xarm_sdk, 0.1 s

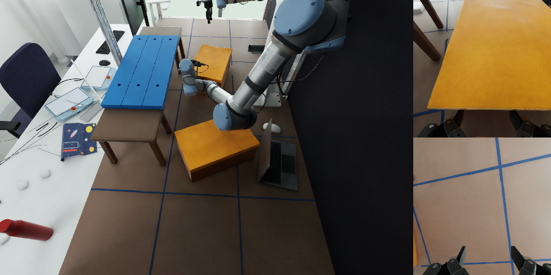R 400 -733 172, -13 13 -98, -19 -98 -10, 87. L 481 25 95, -13 -52 -85, -97 23 2, 88. Camera 378 1113 1013, 1 -56 -83, -100 -3 1
right.set_servo_cartesian([399.9, -733.1, 172.0, -174.0, 8.7, -9.8])
right.set_gripper_position(845)
left.set_servo_cartesian([480.6, 24.9, 95.0, 179.0, -32.1, -102.6])
left.set_gripper_position(850)

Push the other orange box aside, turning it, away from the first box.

right.set_servo_cartesian([401.7, -707.7, 165.9, -173.9, 11.1, -10.9])
left.set_servo_cartesian([483.4, -2.0, 97.0, 179.6, -32.5, -105.4])
